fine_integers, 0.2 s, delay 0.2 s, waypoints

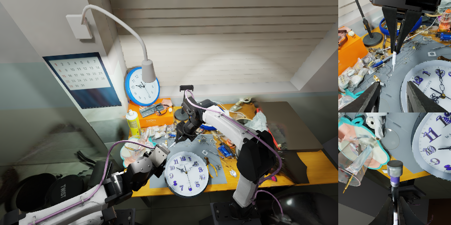R 288 -35 185, -16 54 -83, -71 -65 -29, 4. L 210 33 219, 72 -58 -38, -67 -73 -16, 27. Camera -66 27 822, 65 -4 -76, -6 -100 0
28779,-3496,18512,-24440,9609,5001,358,21041,3275,21888,21834,-9918,15666,2709

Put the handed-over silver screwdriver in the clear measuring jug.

28734,-3465,18460,-24518,9554,5008,0,22626,2078,21226,21909,-9773,15617,2806
